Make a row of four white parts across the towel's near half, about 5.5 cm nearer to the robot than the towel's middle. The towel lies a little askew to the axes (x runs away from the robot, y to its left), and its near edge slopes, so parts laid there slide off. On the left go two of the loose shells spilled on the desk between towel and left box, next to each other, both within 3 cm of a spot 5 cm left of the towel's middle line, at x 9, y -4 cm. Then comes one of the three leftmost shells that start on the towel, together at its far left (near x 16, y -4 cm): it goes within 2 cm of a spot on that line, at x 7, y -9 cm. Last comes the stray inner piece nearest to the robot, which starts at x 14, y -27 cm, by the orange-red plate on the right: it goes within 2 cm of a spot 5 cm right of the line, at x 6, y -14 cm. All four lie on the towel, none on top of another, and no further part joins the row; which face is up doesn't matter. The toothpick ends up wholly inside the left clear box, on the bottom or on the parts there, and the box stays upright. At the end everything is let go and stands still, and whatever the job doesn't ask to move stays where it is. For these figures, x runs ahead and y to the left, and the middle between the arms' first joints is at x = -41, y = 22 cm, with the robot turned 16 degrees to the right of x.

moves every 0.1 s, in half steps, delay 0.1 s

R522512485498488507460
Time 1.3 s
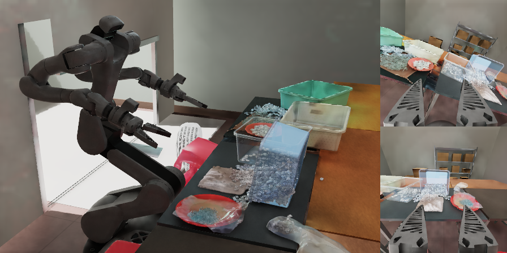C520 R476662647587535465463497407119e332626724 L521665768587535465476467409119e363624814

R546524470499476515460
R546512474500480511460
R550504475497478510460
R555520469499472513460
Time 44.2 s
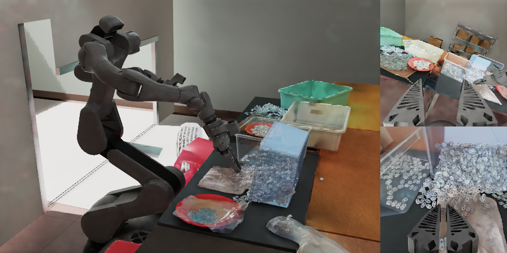C520 R554704665549587489477500403018e443610632 L521665768587535465476467409119e363624814

hold
R497474497
R492450496
R484446491501498502500
R474460486501498504500
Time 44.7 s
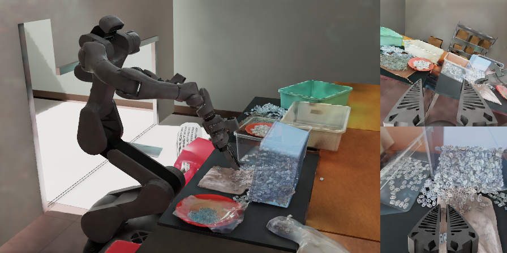C520 R552699665548587489477500403018e441608630 L521665768587535465476467409119e363624814

R453478477501500504500
R439488474502500506500e460468466
R442494475e463466469
R457488476501500502500
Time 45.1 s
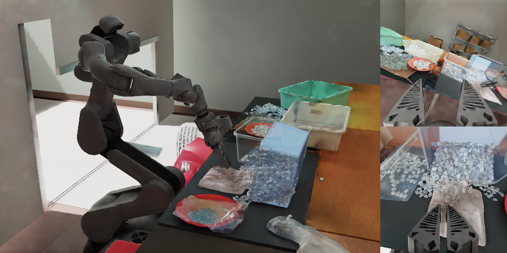C520 R541697661544589490478500402018e435604625 L521665768587535465476467409119e363624814

R463492480
R462500484501500504500
R467502487
R473502491
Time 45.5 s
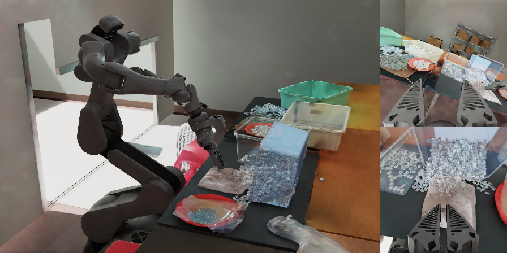C520 R534696657543590490478500403018e429601621 L521665768587535465476467409119e363624814

R478508493499500503500e491478493
R486510492e498476494
R504492499
R500496500
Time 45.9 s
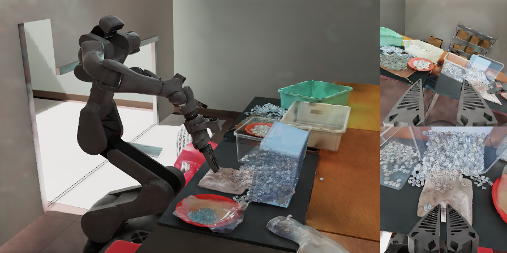C520 R529698656541591490477499403018e427599620 L521665768587535465476467409119e363624814

R495504498
R496506495
R495508498e499484496
R495506498e501480497
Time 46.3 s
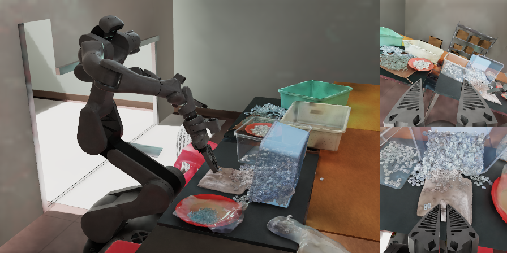C520 R528700655541590490477499403018e426599620 L521665768587535465476467409119e363624814

R504494500
R503494503
R501496504
R501498504
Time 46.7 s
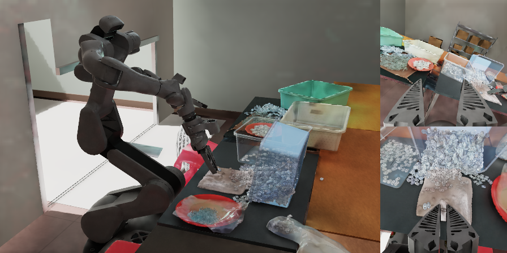C520 R528700655542590490478499403018e426597619 L521665768587535465476467409119e363624814

hold
hold
R501500502503500501514
hold
R500484496
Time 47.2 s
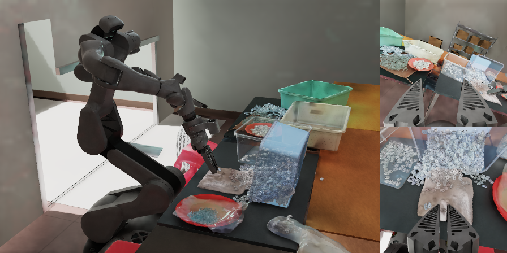C520 R528700655542590490477500403025e426596619 L521665768587535465476467409119e363624814

R500468494500498500493
R509470467499500503492e500470496
R519480442500500504494e504472499
R524488427500500504500
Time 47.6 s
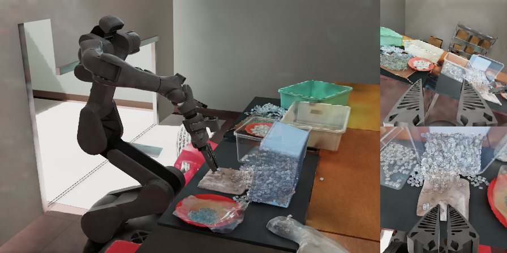C520 R529696651540591491478500403022e426593619 L521665768587535465476467409119e363624814

R521496426500500506500
R516498441500498506500
R516498441500498506500
R520498433500498506500
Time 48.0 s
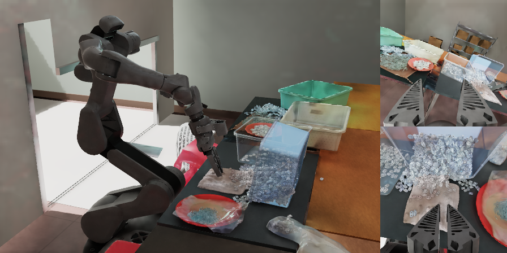C520 R532695639536593492478500402022e428591620 L521665768587535465476467409119e363624814

R517496442500500506500
R515496443500500506500
R519498435502498506500
R517498442e529512515
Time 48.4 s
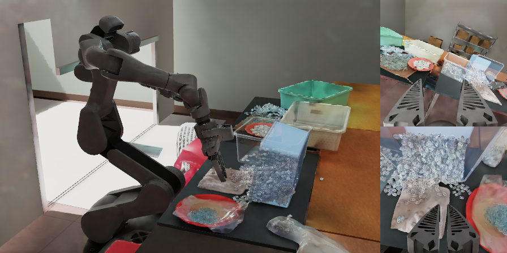C520 R535695627532594493479500402022e433590622 L521665768587535465476467409119e363624814

R513504450500500506500e532516518
R507516457501500508500
R509514460500500506500
R508508469501498504500
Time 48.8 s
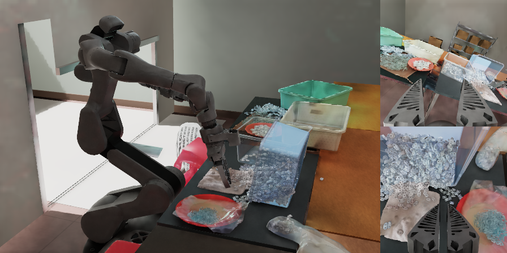C520 R539696616529595493479500402022e439592625 L521665768587535465476467409119e363624814

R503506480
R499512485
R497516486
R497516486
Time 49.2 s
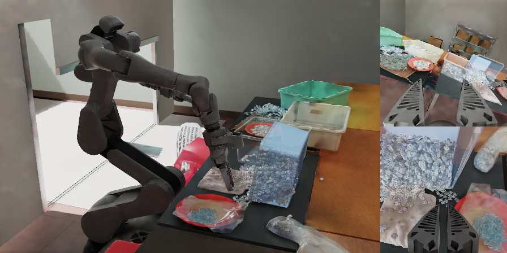C520 R540697613529596494480500402022e442593627 L521665768587535465476467409119e363624814

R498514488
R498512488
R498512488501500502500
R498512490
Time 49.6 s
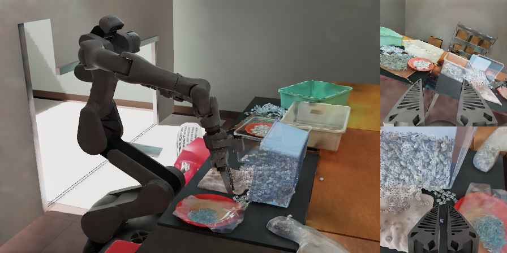C520 R541699610529596494480500402022e443594628 L521665768587535465476467409119e363624814

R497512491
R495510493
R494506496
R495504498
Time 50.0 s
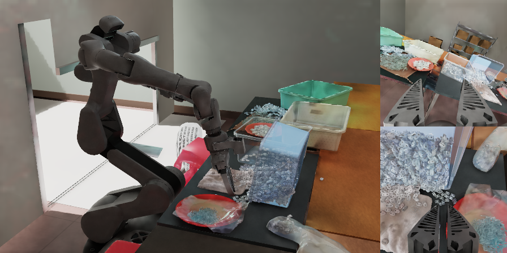C520 R541701609528596495480501402022e444595629 L521665768587535465476467409119e363624814

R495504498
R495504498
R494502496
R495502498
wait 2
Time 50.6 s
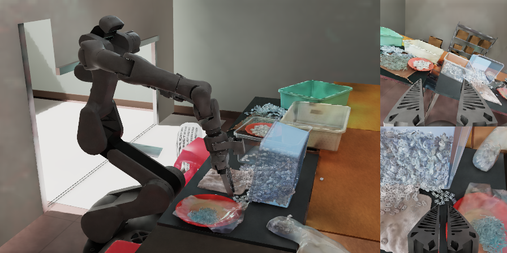C520 R541701609528596495480500402022e444595629 L521665768587535465476467409119e363624814

hold
R476502511501510502500
R461502521501516502500
R465498526501516497500
R482494515500510496500
R490492512501508497500
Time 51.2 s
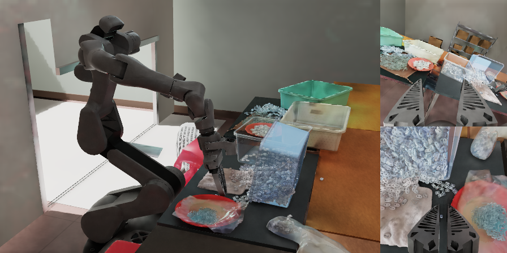C520 R533703613525596492472499404022e437595625 L521665768587535465476467409119e363624814

R492492512501510497500
R492492514500510496500
R495490510500508496500
R499490509501506497500
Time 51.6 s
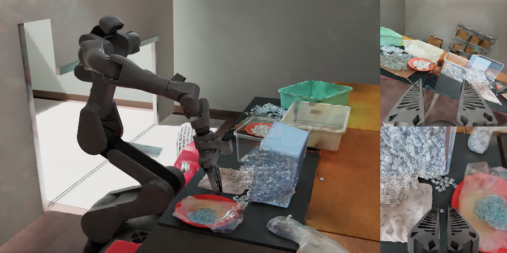C520 R529703615525596490466499406022e433595622 L521665768587535465476467409119e363624814

R500490506
R503492507501504497500
R500492506501506497500
R500492506499506498500
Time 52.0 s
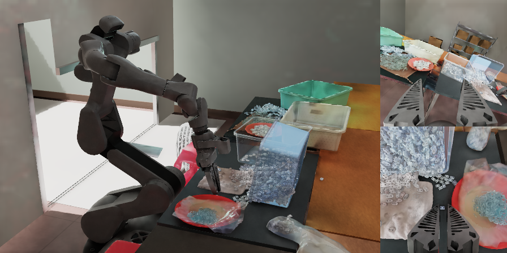C520 R527703616525596490464500407022e431595621 L521665768587535465476467409119e363624814

R502492506
R506494504e493508498
R507494502e493508498
hold
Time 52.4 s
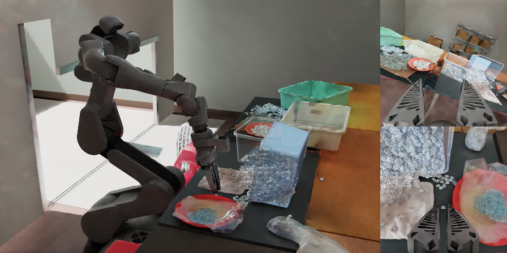C520 R527702617525596489462500407022e430596621 L521665768587535465476467409119e363624814

hold
R504494499
R502496499
R503496501
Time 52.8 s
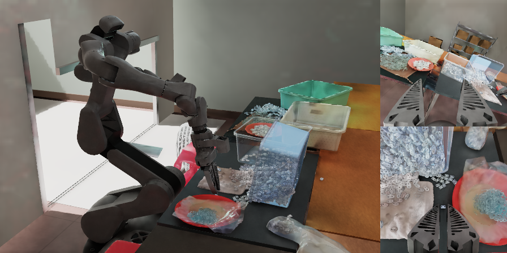C520 R527702617525596489462500407022e430596621 L521665768587535465476467409119e363624814

hold
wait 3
R502508499
R502514499
R503516501
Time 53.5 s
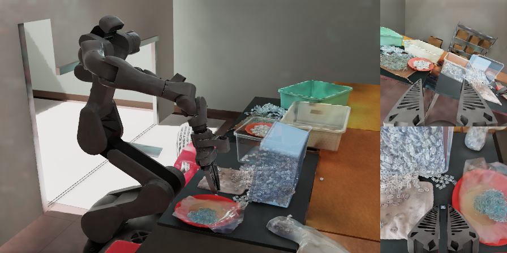C520 R527703617525596489462499407022e430596621 L521665768587535465476467409119e363624814

R503514503501498497500
R503512501
R501514502
R503514501
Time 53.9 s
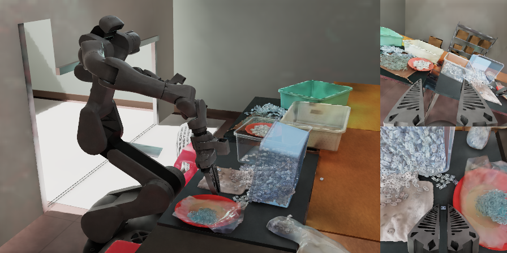C520 R527705617526596490463500407022e429597621 L521665768587535465476467409119e363624814

R502512499
R502508499
R501504502
hold
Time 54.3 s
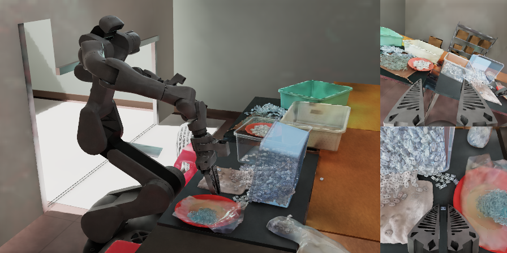C520 R527706617526596490463500407022e430598621 L521665768587535465476467409119e363624814

hold
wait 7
R500500500501498502495
R500500500500498500495
R497500499500500500495
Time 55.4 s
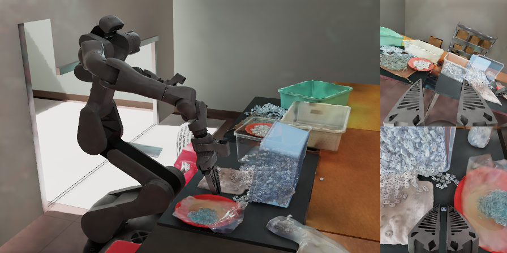C520 R528707617526596490463500407018e430598621 L521665768587535465476467409119e363624814

R499500496500500500495
R500500496498500501495
R499500498500500500495
R500500500500500500495
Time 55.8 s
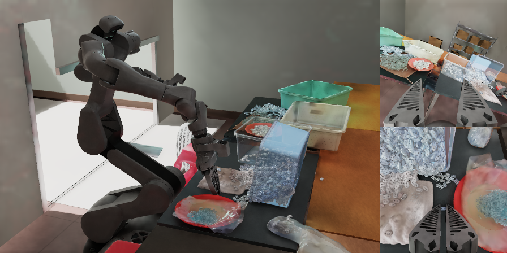C520 R527707617526596490463500407013e430598621 L521665768587535465476467409119e363624814

R500500500500500500495
R500500500500500500508
hold
hold
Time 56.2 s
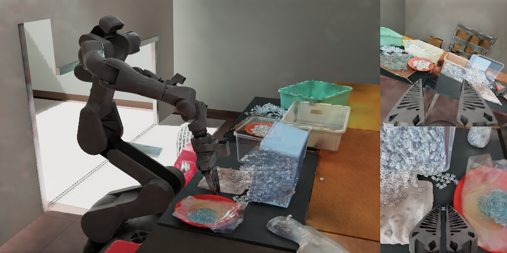C520 R527707617526596490463500407013e430598621 L521665768587535465476467409119e363624814

hold
R500474504
R499446509
R499444522
R502456533
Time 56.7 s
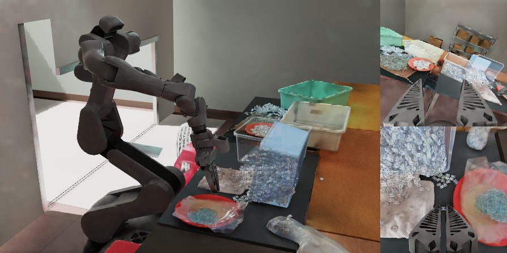C520 R526702618525596490463500407013e429596620 L521665768587535465476467409119e363624814

R499474554
R500484564
R501490549
R502494540
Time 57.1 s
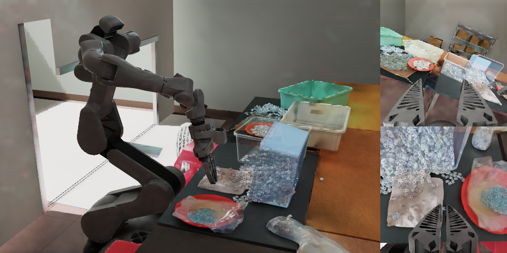C520 R525698628525596490464499407013e428594620 L521665768587535465476467409119e363624814

R501498538
R500500540
R500500534
R501500525
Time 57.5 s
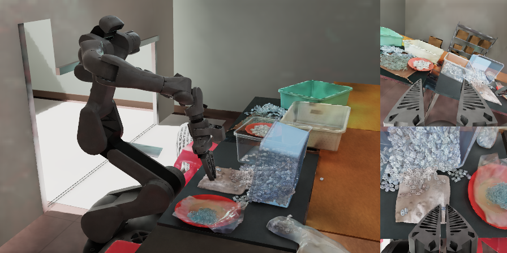C520 R524698635526596490464500407013e428594620 L521665768587535465476467409119e363624814

R503504518e507484502
R501506515e509480501
R509498514
R509498514
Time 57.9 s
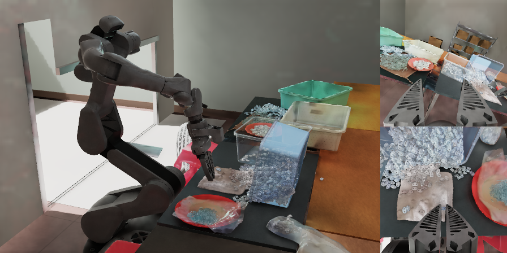C520 R523700638525596489463499407013e428593620 L521665768587535465476467409119e363624814

R502504512
R500508511
R498510511e510484503
R499508509e510480503
